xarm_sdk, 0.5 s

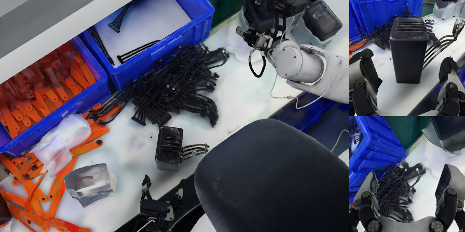R 468 -412 194, 78 -14 -61, -50 -72 -48, 91. L 276 40 136, 73 -68 0, -68 -73 0, 88. Camera 132 112 1298, 23 -17 -96, -59 -81 0
right.set_servo_cartesian([467.8, -412.1, 194.3, -142.0, -39.4, -61.1])
right.set_gripper_position(643)
left.set_servo_cartesian([276.5, 39.9, 135.6, 141.0, -89.7, -3.8])
left.set_gripper_position(625)

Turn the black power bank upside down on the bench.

right.set_servo_cartesian([493.4, -500.7, 194.6, -176.3, -31.1, -20.4])
right.set_gripper_position(652)
left.set_servo_cartesian([276.6, 39.9, 135.6, 130.4, -89.7, 6.7])
left.set_gripper_position(638)
